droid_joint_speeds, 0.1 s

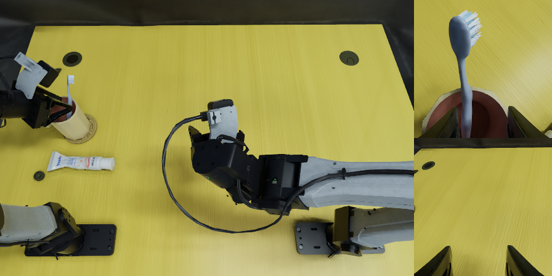R joints 76 77 44 -4 44 39, 201 7 176, 81 39 -43, 35 -92 -19, 44. L joints 27 79 55 -49 40 59, 293 341 130, 48 -47 -74, -63 -77 9, 39. Camera -80 0 720, 43 -1 -90, -1 -100 0

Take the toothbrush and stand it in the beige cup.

[0.00, 0.00, 0.00, 0.00, 0.00, 0.00, 0.55, 0.51, 0.00, 0.85, -1.33, 0.13, 0.67, 0.59]
